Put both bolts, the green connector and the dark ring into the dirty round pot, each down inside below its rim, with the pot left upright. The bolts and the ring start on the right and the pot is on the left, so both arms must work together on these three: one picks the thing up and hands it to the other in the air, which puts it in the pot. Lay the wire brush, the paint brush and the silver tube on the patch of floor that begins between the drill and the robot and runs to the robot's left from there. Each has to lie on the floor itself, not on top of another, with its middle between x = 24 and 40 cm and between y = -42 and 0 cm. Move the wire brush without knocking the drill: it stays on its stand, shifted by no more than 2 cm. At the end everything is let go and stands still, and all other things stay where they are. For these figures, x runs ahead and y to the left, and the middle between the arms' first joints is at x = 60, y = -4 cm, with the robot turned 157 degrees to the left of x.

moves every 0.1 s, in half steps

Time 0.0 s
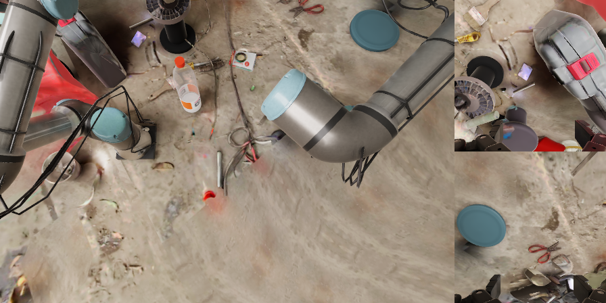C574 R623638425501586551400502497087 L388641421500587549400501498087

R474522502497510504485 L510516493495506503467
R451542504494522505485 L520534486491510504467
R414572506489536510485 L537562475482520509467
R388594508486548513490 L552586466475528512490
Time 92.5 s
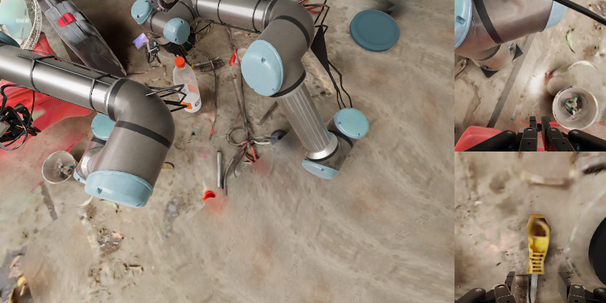C574 R459733420533594509474500597056 L345687316513599507442513419010

L427618337519524529490
L440650369512522534490
L452672397507520537490
L464668422502518537490
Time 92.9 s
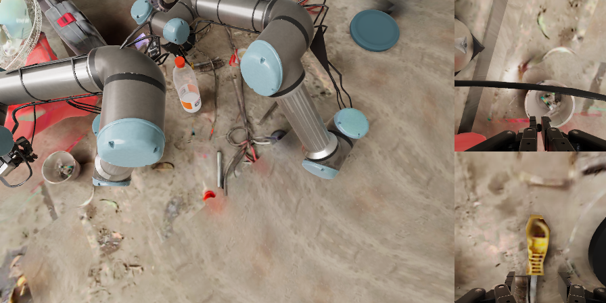C574 R459733420533594509474500597056 L336703299500599513433510426010

L473658440501516533490
L481628456500512527490
L487600469499510521490
L492566479500506513490
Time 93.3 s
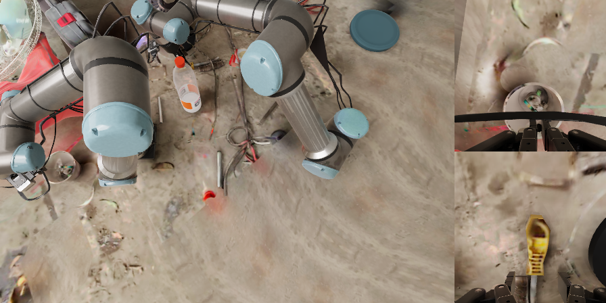C574 R459733420533594509474500597056 L333720293489598513429502430010

L497540488500504509490
L499522494
L501512497
L502506499
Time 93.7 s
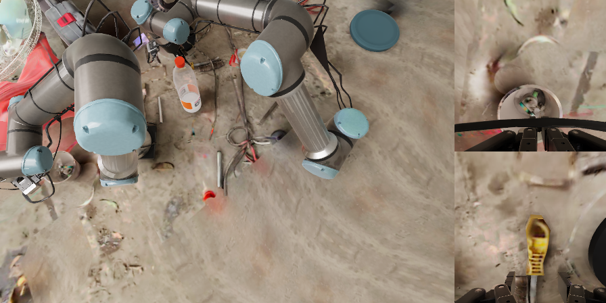C574 R459733420533594509474500597056 L333723292486598514428500431010

L502504499
hold
hold
hold
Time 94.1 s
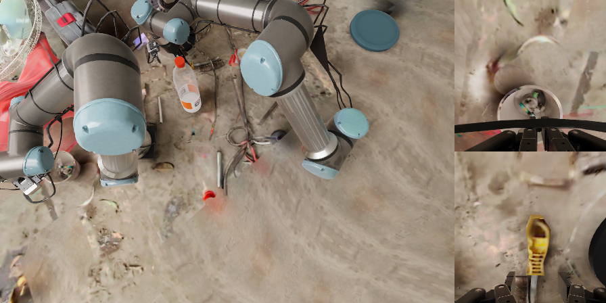C574 R459734420533594509474500597056 L333724292486598514428499431010

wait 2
R502528504 L495530504
R505558506500502500500 L491562509
R506572508 L486602516
R508582507 L481632520
R507564505 L482640522
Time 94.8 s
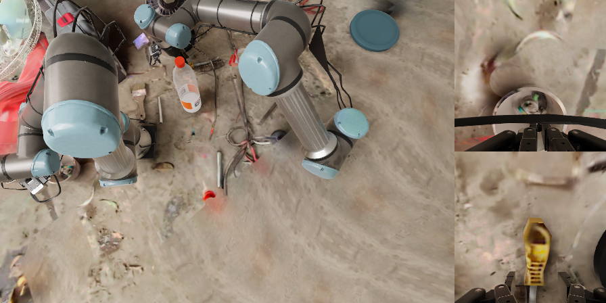C574 R460740421533594509474499597056 L331734293486598514428500431010

R504544505 L482640522
R504526503 L486618518
R503516501 L490596516
R503510501499502498460 L494566510
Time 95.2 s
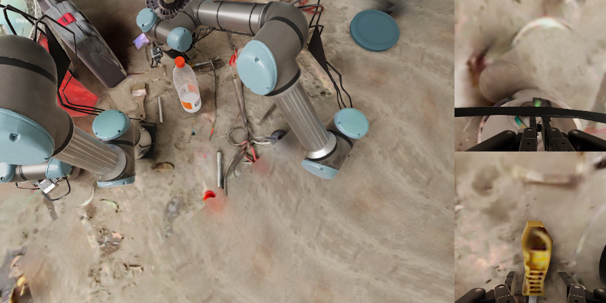C574 R460743421533594509475499597056 L329749295486598514428500431010

R502508499499502498460 L496540506
R502506499499502498460 L497522504
L499510503
R500500500500500500460 L498504501
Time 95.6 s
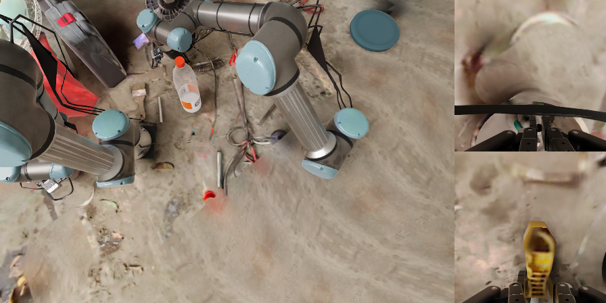C574 R460744421534594509475500597031 L329753296486598514428500431010

R500500500500500500469
R500500500500500500469
R500500500500500500469
hold
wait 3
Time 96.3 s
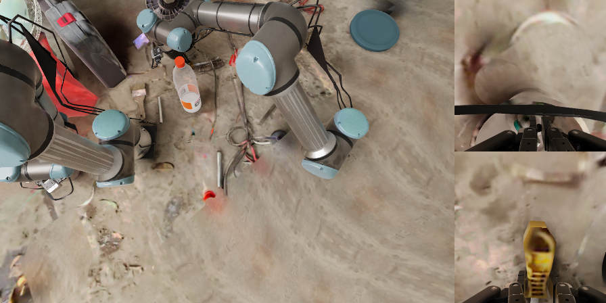C574 R460744421534594509476500597031 L329753296486598514428500431010

L500500500500500500514
L500500500500500500512
L500500500500500500512
L500500500500500500512
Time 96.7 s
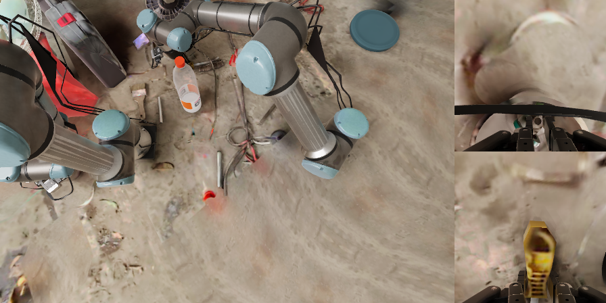C574 R460744421534594509476500597031 L329753296486598514428500431020

hold
hold
hold
hold
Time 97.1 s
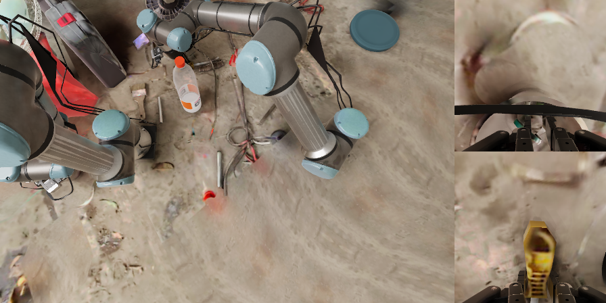C574 R460744421534594509476500597031 L329753296486598514428500431021

hold
hold
hold
hold
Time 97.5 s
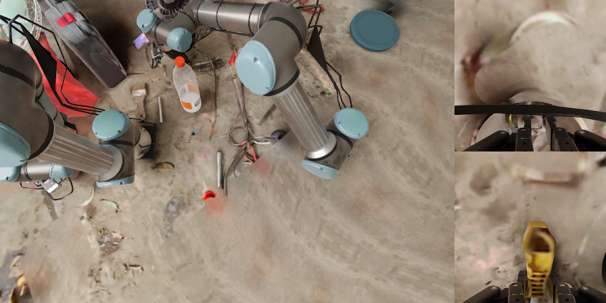C574 R460744421534594509476500597031 L329753296486598514428500431021

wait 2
L505468496
L509434491
R486494489 L515388486
R473486477 L520350481
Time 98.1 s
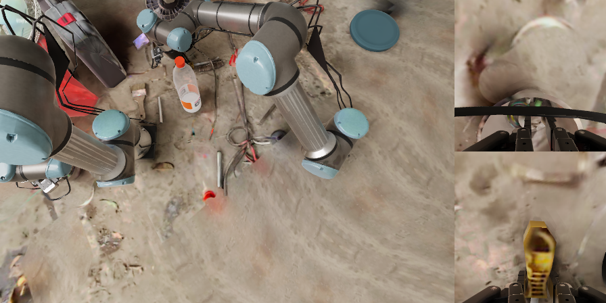C574 R460744421534594509476500597031 L330746295486598514428500431021

R457486461 L522340481
R444486449 L522342481
R439490439 L521368483
R436492433 L518394487
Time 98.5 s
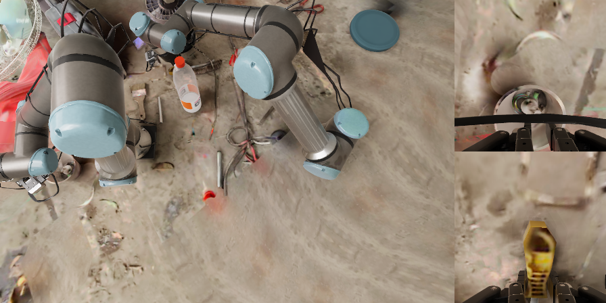C574 R454743416534594509476500597031 L332728293486598514428500431021

R438494428 L513430491
R439496425 L508456494
R438496423 L505476497
R440498423500502500490 L502488499
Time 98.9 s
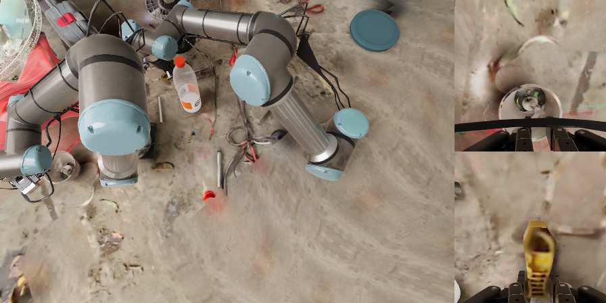C574 R447742407534594509476500597031 L333722292486598514428500431021

R442500422 L502494499
R444502423
R457506430
R467512438
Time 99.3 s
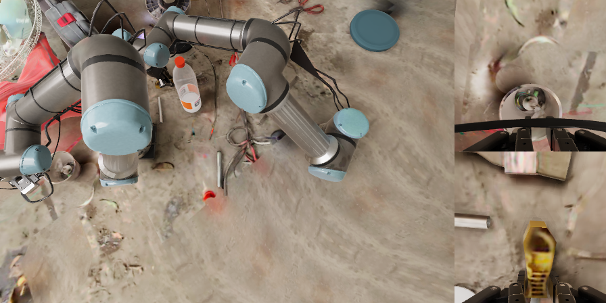C574 R440743398534594508476500597031 L333721292486598514428500431021

R478510455
R486508471
R492504484
R496502491
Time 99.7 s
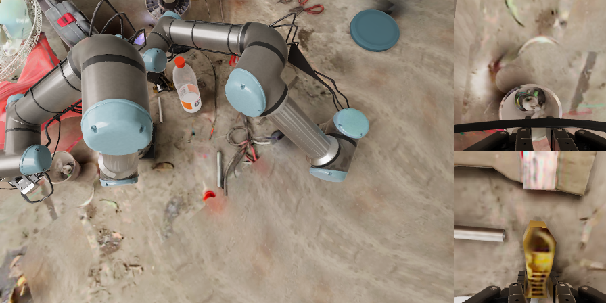C574 R438744394534594508476500597031 L333721292486598514428500431021

R497500495
hold
hold
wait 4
R501500502500500500525
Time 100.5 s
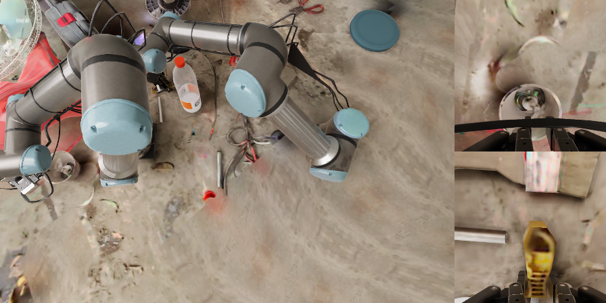C574 R438744393534594508476500597031 L333721292486598514428499431021

R501500502500500500525
R501500502500500500525
R501500502500500500525
R501500502500500500520
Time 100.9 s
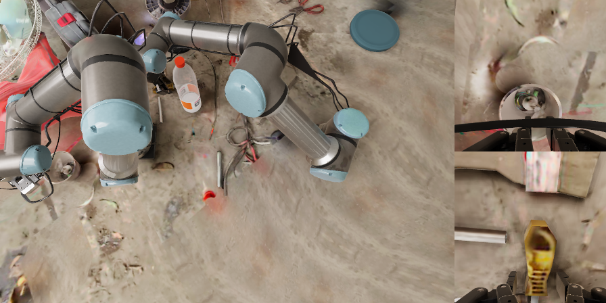C574 R438744393534594508476500597054 L333721292486598514428500431021

hold
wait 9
R499466498
R499434498
R499384498
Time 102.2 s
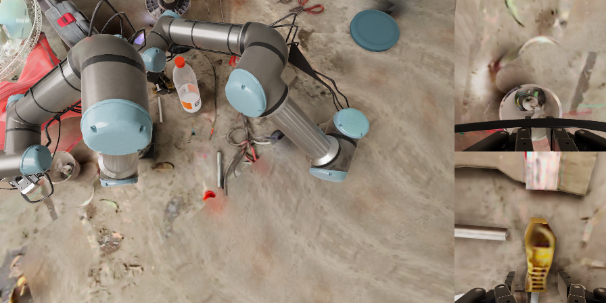C574 R439741394534594508476500597056 L333721292486598514428500431021

R496340500
R497332499
R497334499
R499362498
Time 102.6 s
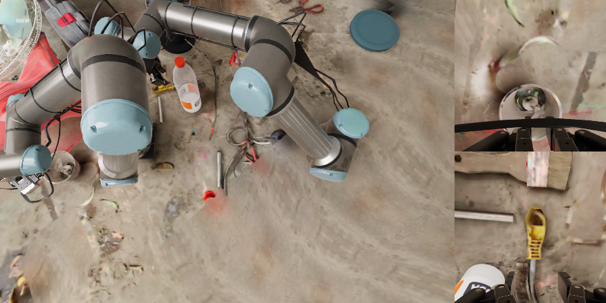C574 R438723394534594508476500597056 L333721292486598514428500431021

R499388498
R500424500
R500452500
R500472500
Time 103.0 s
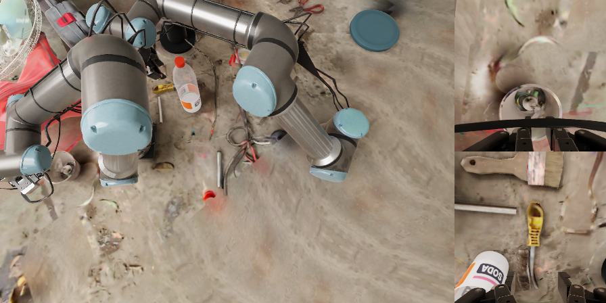C574 R438713394534594508476500597056 L333721292486598514428500431021

R498484501
R498490501
R498492501
R498494501
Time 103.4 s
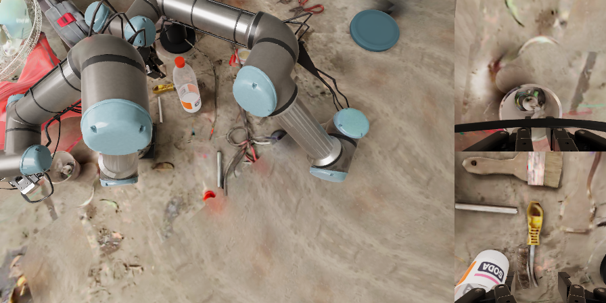C574 R438712394534594508476500597056 L333721292486598514428500431021

R500496500
hold
hold
hold
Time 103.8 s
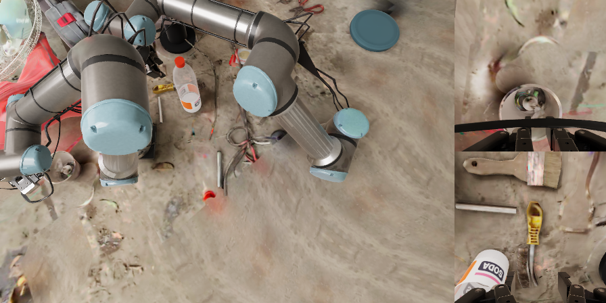C574 R438711394534594508476500597056 L333721292486598514428500431021

hold
hold
hold
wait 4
R519506522498498501481
